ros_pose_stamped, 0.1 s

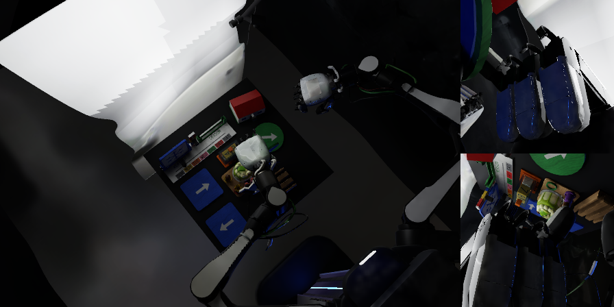R 408 -291 161, -42 44 -79, -72 -69 -1, 24, tips 40 97 67, 43 46 72, 23 74 5, 38 72 -9, 49 71 -26. L 406 -71 182, -3 -77 -64, 99 -11 9, 6, tips 35 -88 71, 34 -55 72, 17 -76 7, 31 -76 -4, 42 -79 -24. Camera 215 248 1392, 21 -19 -96, -68 -74 0
right_pose: {position: {x: 0.4077, y: -0.2913, z: 0.1607}, orientation: {x: -0.872, y: 0.369, z: 0.296, w: 0.128}}
right_gripper: {position: 0.0242}
right_thumb: {thumb_x: 0.0404, thumb_y: 0.0965, thumb_z: 0.0671}
right_index: {index_x: 0.0431, index_y: 0.0464, index_z: 0.0723}
right_middle: {middle_x: 0.0231, middle_y: 0.0743, middle_z: 0.0045}
right_ring: {ring_x: 0.0381, ring_y: 0.0718, ring_z: -0.0095}
right_little: {little_x: 0.0494, little_y: 0.0705, little_z: -0.0260}
left_pose: {position: {x: 0.4063, y: -0.0706, z: 0.1819}, orientation: {x: 0.687, y: 0.590, z: -0.288, w: 0.312}}
left_gripper: {position: 0.0057}
left_thumb: {thumb_x: 0.0346, thumb_y: -0.0881, thumb_z: 0.0707}
left_index: {index_x: 0.0344, index_y: -0.0549, index_z: 0.0718}
left_middle: {middle_x: 0.0172, middle_y: -0.0764, middle_z: 0.0074}
left_ring: {ring_x: 0.0310, ring_y: -0.0756, ring_z: -0.0037}
left_little: {little_x: 0.0423, little_y: -0.0795, little_z: -0.0242}

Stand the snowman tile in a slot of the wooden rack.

right_pose: {position: {x: 0.4079, y: -0.2911, z: 0.1606}, orientation: {x: -0.872, y: 0.369, z: 0.295, w: 0.128}}
right_gripper: {position: 0.0302}
right_thumb: {thumb_x: 0.0404, thumb_y: 0.0963, thumb_z: 0.0670}
right_index: {index_x: 0.0431, index_y: 0.0466, index_z: 0.0722}
left_pose: {position: {x: 0.3732, y: -0.0673, z: 0.1730}, orientation: {x: 0.685, y: 0.587, z: -0.302, w: 0.309}}
left_gripper: {position: 0.0000}
left_thumb: {thumb_x: 0.0346, thumb_y: -0.0882, thumb_z: 0.0708}
left_index: {index_x: 0.0344, index_y: -0.0548, index_z: 0.0719}
left_middle: {middle_x: 0.0171, middle_y: -0.0764, middle_z: 0.0074}
left_little: {little_x: 0.0422, little_y: -0.0795, little_z: -0.0242}
